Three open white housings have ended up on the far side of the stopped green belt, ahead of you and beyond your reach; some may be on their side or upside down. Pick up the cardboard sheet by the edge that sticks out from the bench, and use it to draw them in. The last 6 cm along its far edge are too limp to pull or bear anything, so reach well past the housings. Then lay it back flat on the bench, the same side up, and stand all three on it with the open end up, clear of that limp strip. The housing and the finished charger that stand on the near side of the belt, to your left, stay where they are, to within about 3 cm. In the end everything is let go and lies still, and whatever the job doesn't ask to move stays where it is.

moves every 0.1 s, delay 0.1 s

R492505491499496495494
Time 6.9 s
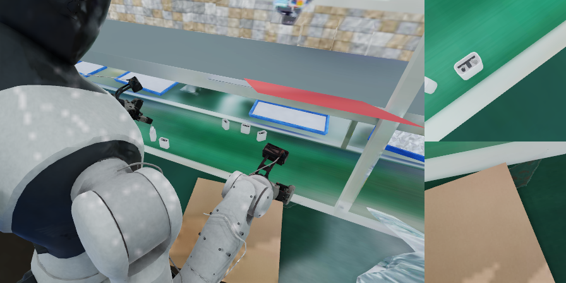C539 R549656386546560566581501442121e475647285 L433646473573555541550499413120e351636382

R485510482498492490494
R474520468495488484486
R467525460494485480489
R461530455493483479484
R460531454492483479489
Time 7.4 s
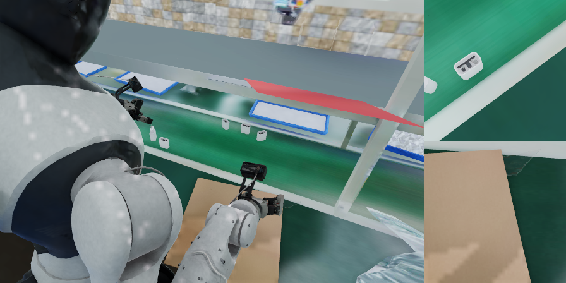C539 R540661374548548573588475459104e466637264 L433646473573555541550499413120e351636382

R459531454492483479483
R460531454493484480488
R461533454492484480483
R461532454492483479489
R462530454492483479483
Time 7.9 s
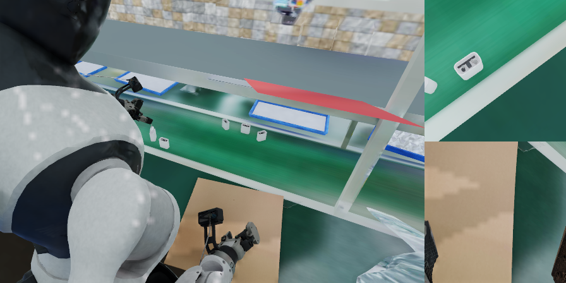C539 R521673353543536583576436488080e458613242 L433646473573555541550499413120e351636382

R462530454492484480488
R465530457494484479483
R467532460495485478489
R477535468496487477491
R484537476499489476500
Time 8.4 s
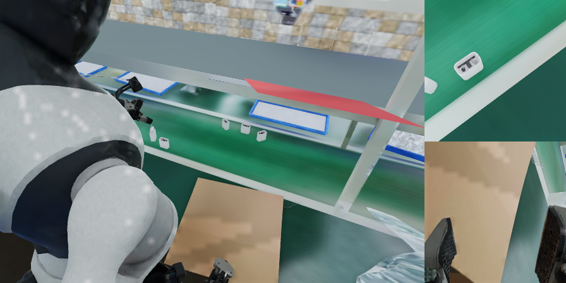C539 R504686333531528591542410513056e457605238 L433646473573555541550499413120e351636382

R493533485501492479500
R497531489501493482500
R500521494501495487500
R501515496500498492500e491520516
R500507499501499496500e489512511
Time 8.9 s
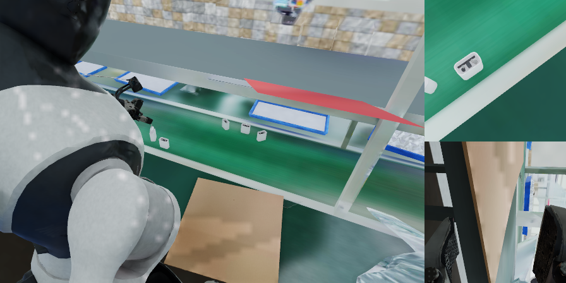C539 R501700326526517595509402515054e457618245 L433646473573555541550499413120e351636382

R503503499
R502500500
hold
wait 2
R502505506504500497493
R504510512509500495493
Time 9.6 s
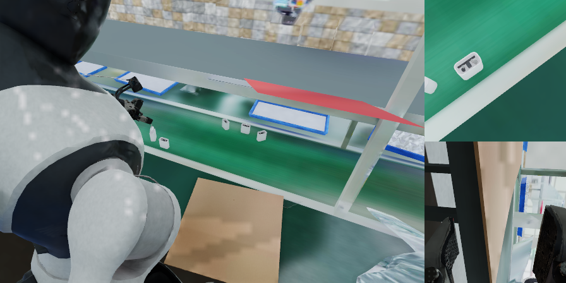C539 R501701326526514595506401513052e453622249 L433646473573555541550499413120e351636382

R505513518510500496488
R511511520509502496491
R514505520505503497483
R514500520502503499488
R509499517501501500485e493508518
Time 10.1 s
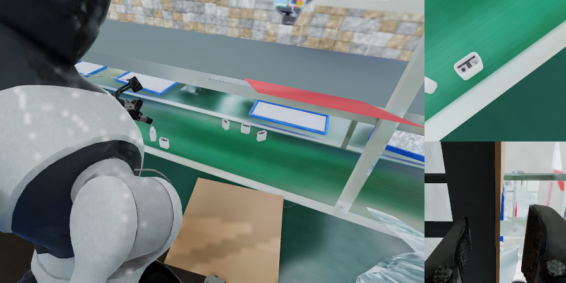C539 R503705335526501597500400501032e447637268 L433646473573555541550499413120e351636382

R506498516501501500491e493507519
R505498509501501500474
R503499503500501500478
R502500500500500500490
hold
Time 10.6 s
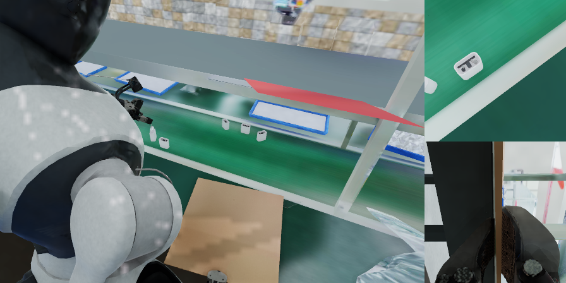C539 R504705340526500596500400500003e445639273 L433646473573555541550499413120e351636382

hold
hold
R500488501
R500476501
R500474499
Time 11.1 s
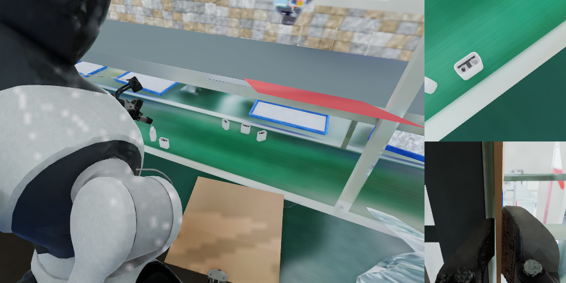C539 R505702340526500597501400500003e444638273 L433646473573555541550499413120e351636382

R499479498
R499489499
R500496500e494499503
Re496500504
hold
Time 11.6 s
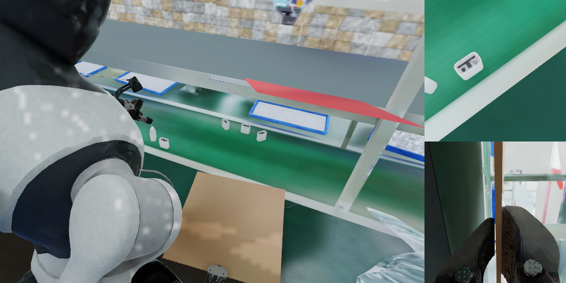C539 R504696340526500597500400500003e439634271 L433646473573555541550499413120e351636382

hold
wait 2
R501497511499501500498
R503495521
R505489538498502501498
R507486552497502501498
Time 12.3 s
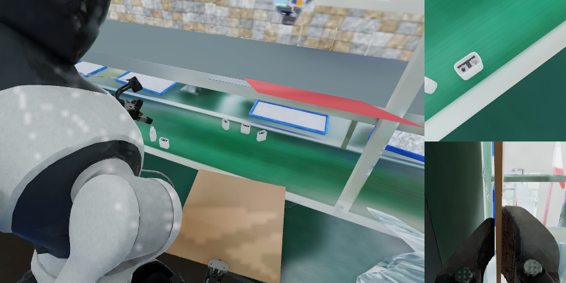C539 R505695346527503596501400503003e438634272 L433646473573555541550499413120e351636382

R507481561498502500498
R508481563498502501498e535500463
R502482565497500501498
R496484566496498502498e567508468
R496481568497497501498
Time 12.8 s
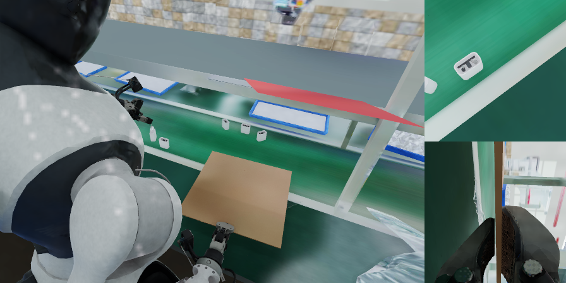C539 R511688375534511594505401510003e447636268 L433646473573555541550499413120e351636382

R501480566497499500498
R505480566498501500498e535521528
R506479566498500500498
R506480565497501501498
R508480565497502501498e526516549
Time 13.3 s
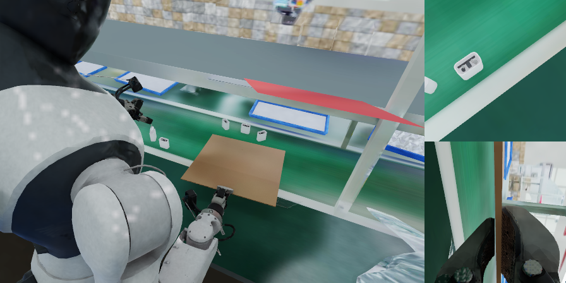C539 R513681408534519592507402518003e466645278 L433646473573555541550499413120e351636382

R507481566498501501498e529513553
R507481566498501500498
R506481566497502501498
R507481565497502501498e526497562
R508481565497502501498e531490562
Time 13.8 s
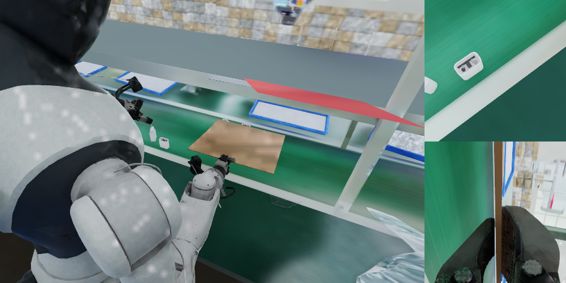C539 R516673440537526589511404524003e475649306 L433646473573555541550499413120e351636382

R508481565496501500498
R507480566497501501498
R508482565497502501498e518468567
R510487557492502503498e522460564
R512488550487500503498
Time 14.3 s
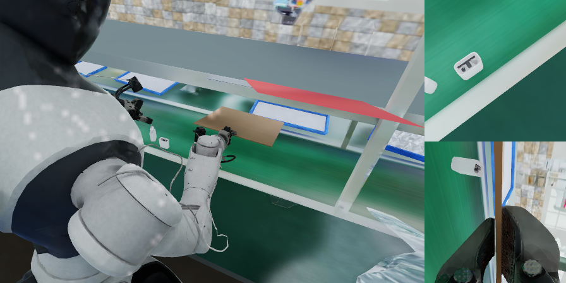C539 R519666471539535585516406531003e484639338 L433646473573555541550499413120e351636382

R512492537486500505498
R511495526486500507498
R508499515489500505498
R506497510493501503498
R503501504496500501498
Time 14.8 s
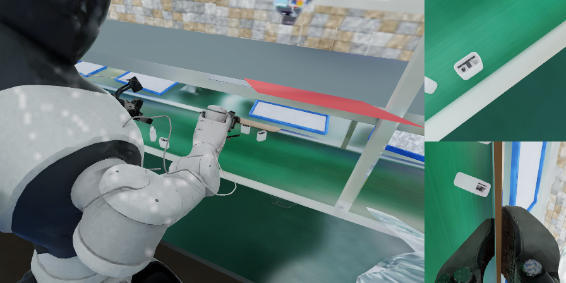C539 R524664486534556575524417551003e488618360 L433646473573555541550499413120e351636382

hold
R501502499
hold
hold
R495496488497500501498
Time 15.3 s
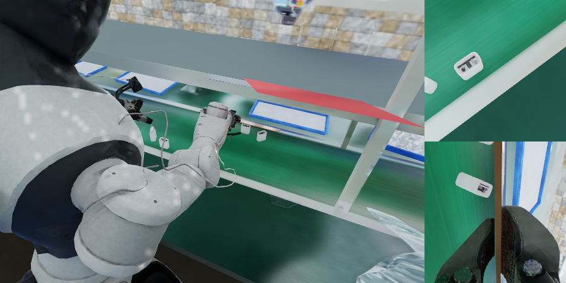C539 R524664486534558574524418553003e488616362 L433646473573555541550499413120e351636382

R490491476495500503498
R481485460493501505497
R475482448491501505497
R471477443489500507497e521522468
R471474441487500508497e551501473
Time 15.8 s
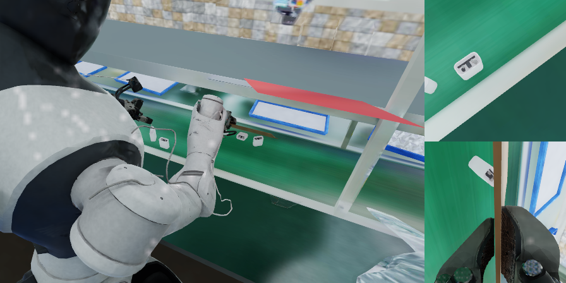C539 R516657470531569566529428562004e488628352 L433646473573555541550499413120e351636382

R470470433483499506497e560491477
R463467422480497506497e587462477
R461474420482496505497e600442473
R462484415483496502497e597434470
R470498418483497500497e578441471
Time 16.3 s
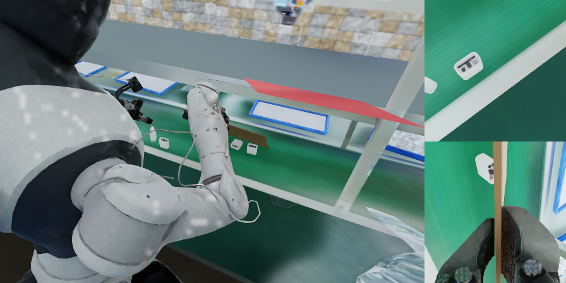C539 R506645454523577560537436567003e506624345 L433646473573555541550499413120e351636382

R482508429486498498498e554454475
R496507460492499497497e526476485
R501501489
hold
hold
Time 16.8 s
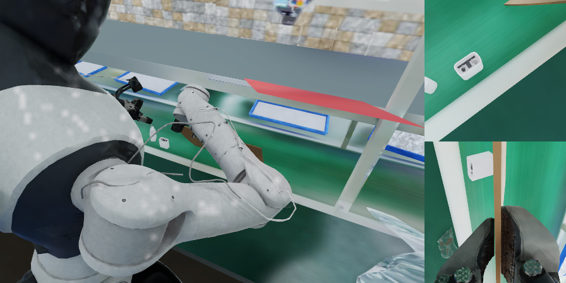C539 R500646434523584549535446576003e525610337 L433646473573555541550499413120e351636382

hold
R497495493506500497498
R494491486511500495498
R486499471516498493498e514504466
R482506460520498491498e514508454
R480521448519496491498
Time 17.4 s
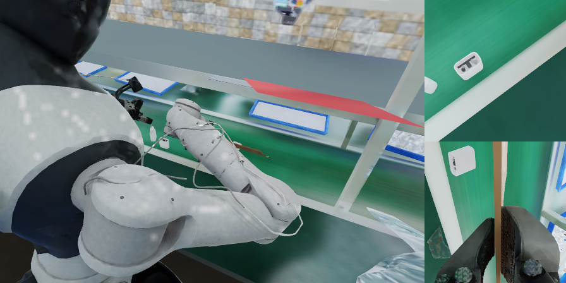C539 R498643427531570565530428563003e528612327 L433646473573555541550499413120e351636382

R479531444517495493498
R485538440513495494498
R491538439511495496498
R500539439508496497498e493498429
R506539439506497497498e491491433
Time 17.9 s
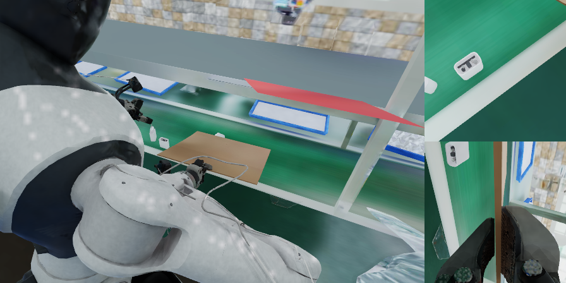C539 R493655401533541585515409538003e530616297 L433646473573555541550499413120e351636382

R509539439505498498498
R510539439504498498498
R511538440505498497498
R511538440505498497498
R510538440505497497498
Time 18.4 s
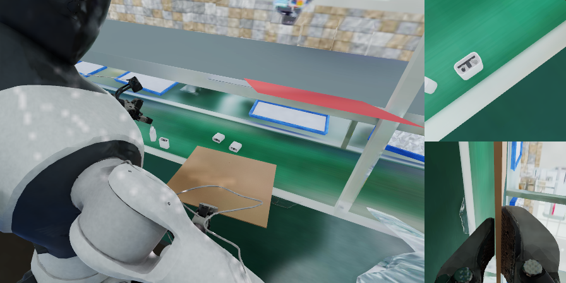C539 R498671372530526592510403524003e526610272 L433646473573555541550499413120e351636382

R510537441506497496498
R510537442505498496498
R509537443505498497498
R505537457504498498498e476518484
R503539471497500496498e460517470
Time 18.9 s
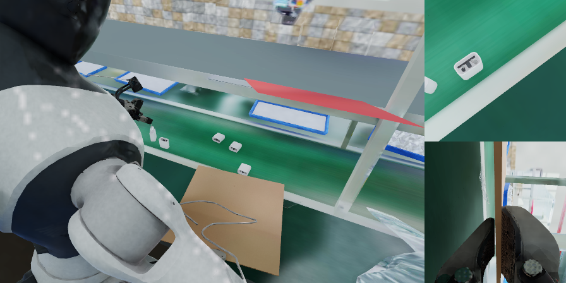C539 R504687345527512595504401512003e520611265 L433646473573555541550499413120e351636382

R501523484498501498498
R502512488500501501498
R500504495504499502498e412506450
R501516495504499502498e386520457
R506530484e374529471
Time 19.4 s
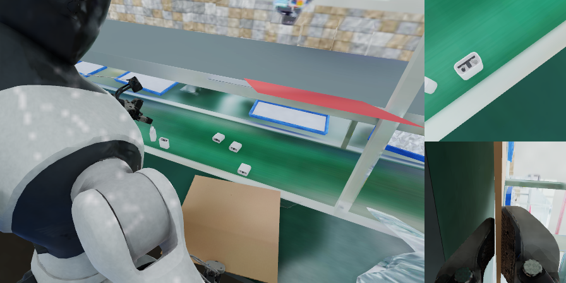C539 R501694345524510597503401510003e504617255 L433646473573555541550499413120e351636382

R515537469498505499498e385525483
R518539460495507499498e403520495
R515531461494507500498e436510499
R510516474496506500498e472502500
R504506490498503500497
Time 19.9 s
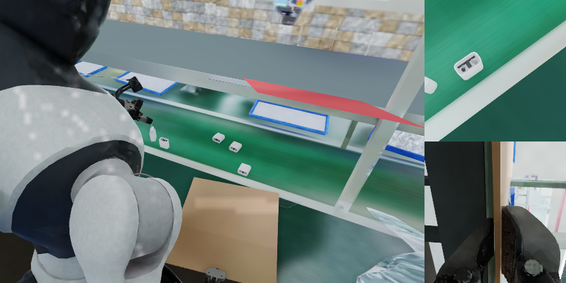C539 R503704341524509597503400508004e472627250 L433646473573555541550499413120e351636382

R501503497
R500502498
R500502498
R500502498
R500502498
R500502499
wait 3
R500490499
R500480499
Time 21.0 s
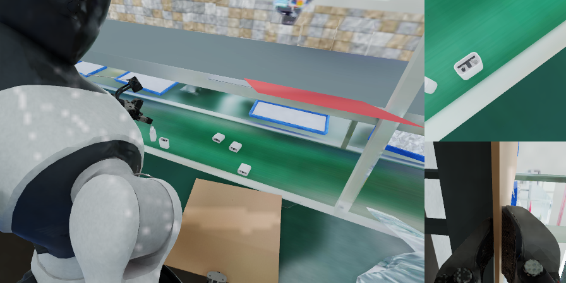C539 R504704339527511596503401510004e470625249 L433646473573555541550499413120e351636382

R500462503
R499449507
R500453527499500501497e489476485
R500463544497500502497e487491495
R502465557498502501498
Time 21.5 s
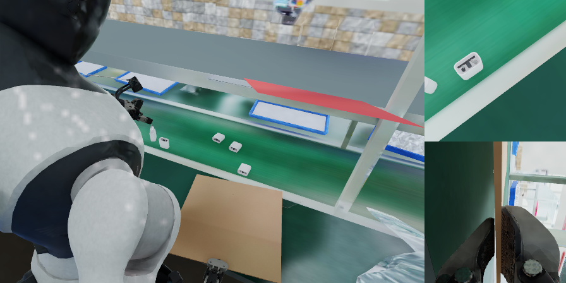C539 R504689345527517595505401516003e469616242 L433646473573555541550499413120e351636382

R504469562497502501498
R503469565498502501498
R504469566498502501498e515527519
R503469566498501502498e523530524
R501468567498500501498
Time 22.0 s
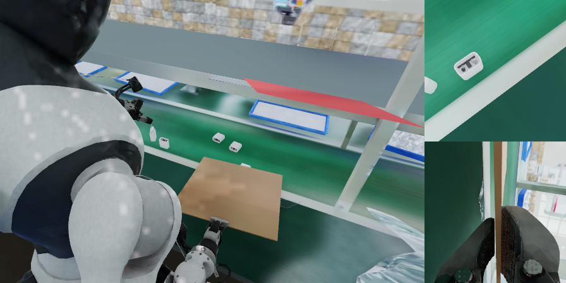C539 R506679373531529590510404527003e468625249 L433646473573555541550499413120e351636382

R502467567498501501498
R503467566499502502498e521537549
R504467567499502501498e528534555
R502468567498500500498
R502468567498501502498
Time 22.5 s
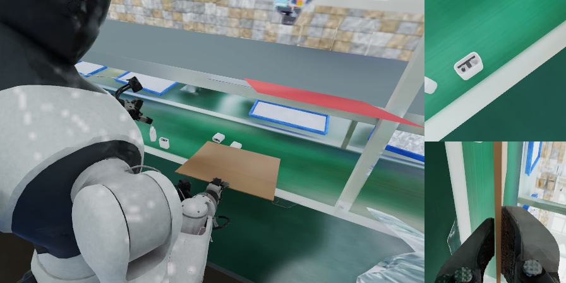C539 R508669404533540585515408537003e477641272 L433646473573555541550499413120e351636382

R504469566498502502498e516519575
R504469566497502502498e520510577
R503470566496501501498
R502469567498501501498
R502471566497501502498
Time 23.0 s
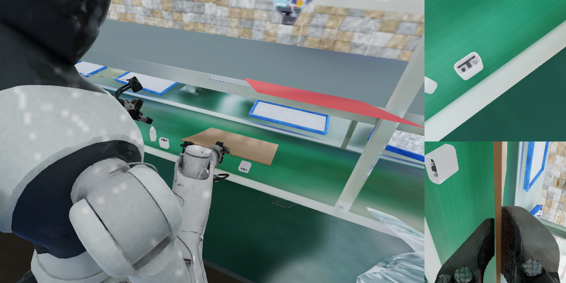C539 R509659435535550579520413546003e481648308 L433646473573555541550499413120e351636382

R504477559495501503498e510480571
R506480553494502503498e513474564
R510492542490501503498
R510501534488500506498
R511503522491500505498
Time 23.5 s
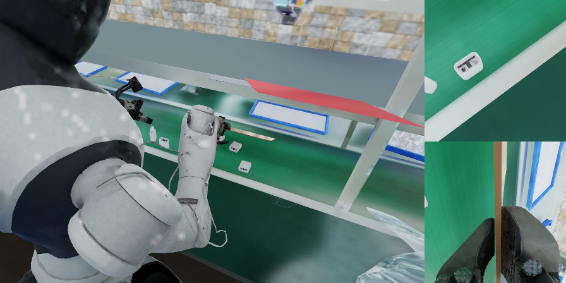C539 R511655459532565569527424559003e484639340 L433646473573555541550499413120e351636382

R510499516494500502498
R504498509
R501498504
R500499502
R500499501
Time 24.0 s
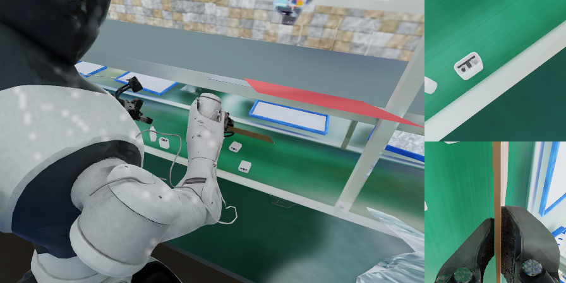C539 R514656464530571563530430565004e490631348 L433646473573555541550499413120e351636382

hold
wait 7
R493493488497500502497
R487486476494500503497
R482476459489499503497
R479471449486499504497
